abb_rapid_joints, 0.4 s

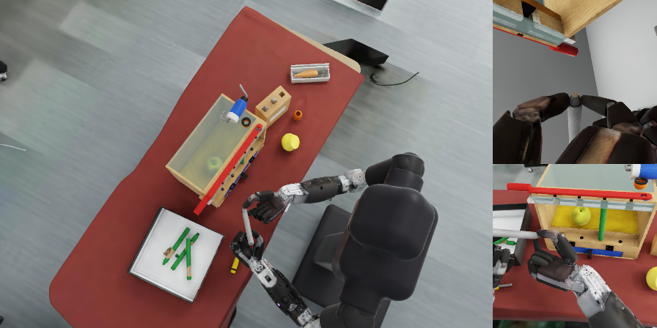R joints -25 4 30 -92 -120 12 -31, 392 66 183, 66 60 45, -10 66 -74, 12, tips 19 20 140, 20 58 144, 4 36 87, -12 31 84, -31 30 83. L joints -10 15 -19 -92 35 -33 -9, 349 134 204, 20 -61 77, 86 48 16, 31, tips 14 18 140, 13 72 146, 15 37 84, 30 31 80, 47 27 75. Camera 324 192 1409, 10 -21 -97, -91 -42 0
T_ROB_R: MoveAbsJ [-24.7,3.7,29.7,-92.1,-120.1,12.3,-30.7], vmax, fine, tool0;
T_ROB_R: g_MoveTo 11.5;
T_ROB_R: Set_thumb [19.0,19.7,140.4];
T_ROB_R: Set_index [19.7,58.3,143.5];
T_ROB_R: Set_middle [4.2,36.0,87.4];
T_ROB_R: Set_ring [-12.2,30.9,84.3];
T_ROB_R: Set_little [-30.7,30.2,82.5];
T_ROB_L: MoveAbsJ [-10.4,14.5,-19.3,-91.7,34.8,-33.0,-8.7], vmax, fine, tool0;
T_ROB_L: g_MoveTo 30.6;
T_ROB_L: Set_thumb [13.7,17.6,140.3];
T_ROB_L: Set_index [12.8,71.6,146.2];
T_ROB_L: Set_middle [14.5,37.0,84.0];
T_ROB_L: Set_ring [29.7,30.7,79.9];
T_ROB_L: Set_little [46.6,26.9,74.9];

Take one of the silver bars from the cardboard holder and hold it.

T_ROB_R: MoveAbsJ [-24.8,3.6,29.5,-92.1,-120.3,12.4,-30.5], vmax, fine, tool0;
T_ROB_R: g_MoveTo 0.0;
T_ROB_R: Set_thumb [19.0,19.6,140.4];
T_ROB_R: Set_index [19.7,58.2,143.5];
T_ROB_L: MoveAbsJ [-11.6,13.6,-19.7,-94.1,33.0,-29.9,-5.7], vmax, fine, tool0;
T_ROB_L: g_MoveTo 37.8;
T_ROB_L: Set_thumb [13.7,17.9,140.3];
T_ROB_L: Set_index [12.8,71.4,146.2];
